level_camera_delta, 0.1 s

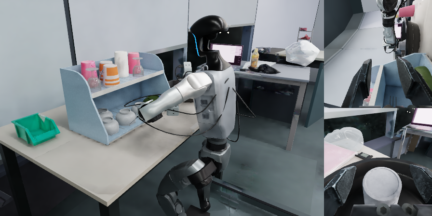R 149 399 1560, -11 19 98, 99 -1 12, 83. L 44 378 1084, 56 -22 80, 1 97 26, 36. Camera 528, 0 37 93, 100 0 0

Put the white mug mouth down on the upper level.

R499515502500500500499 L500500500500500500499
